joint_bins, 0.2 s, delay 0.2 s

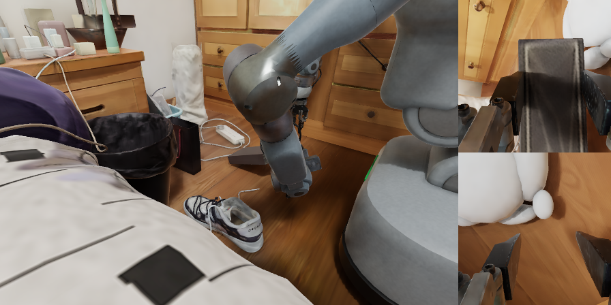R joints 34 59 -133 89 87 -20 -7, 393 -306 123, 0 0 -100, 87 -49 0, 47. L joints 22 -61 92 -74 13 5 -47, 351 -77 122, 53 -81 -25, -40 2 -92, 40. Camera 8 694 580, 54 -69 -49, -79 -62 0

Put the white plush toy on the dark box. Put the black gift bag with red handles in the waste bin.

128 128 128 128 129 128 128 116 129 128 128 129 128 128 127 0
